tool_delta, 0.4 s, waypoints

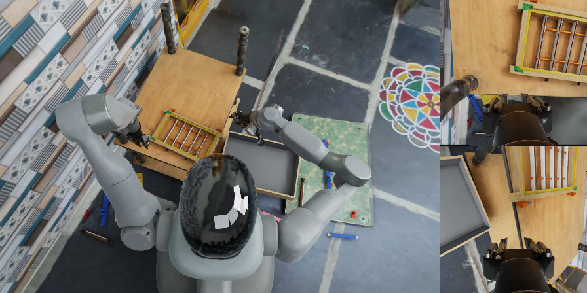R 83 1157 590, -44 81 39, -69 -58 43, 41. L -330 1122 431, 1 100 -8, 96 -3 -29, 32. Camera 1533, 2 93 36, 100 -2 0

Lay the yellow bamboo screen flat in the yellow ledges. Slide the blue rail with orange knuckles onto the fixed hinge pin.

R447381492514488483501 L414488597498497485501
